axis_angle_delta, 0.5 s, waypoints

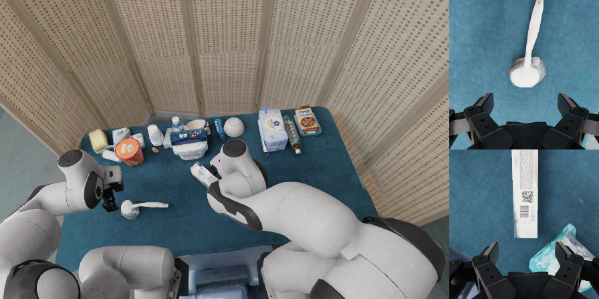R 279 -64 173, 0 0 -100, 70 -72 0, 75. L 278 410 162, 0 0 -100, -97 -23 0, 85. Camera -87 -34 1098, 52 0 -86, -4 -100 -2

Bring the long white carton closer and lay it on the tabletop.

done
